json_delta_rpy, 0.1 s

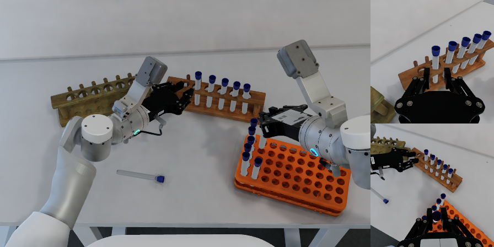R 472 -121 242, 68 34 -64, 45 -89 1, 14. L 636 35 111, 70 -65 -29, -68 -73 0, 23. Camera 24 7 878, 56 3 -83, 1 -100 -3

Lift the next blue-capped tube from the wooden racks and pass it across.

{"right": {"grip": 0.00}, "left": {"position": {"x": 0.4, "y": -0.6, "z": 0.0}}}
